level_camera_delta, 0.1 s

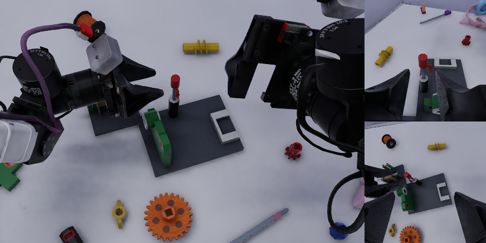R 133 407 305, -22 43 88, 96 26 11, 89. L -25 545 369, 93 0 36, 36 0 -93, 38. Camera 706, 5 88 47, 100 -5 0

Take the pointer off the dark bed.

R500500500 L500500500500500500500
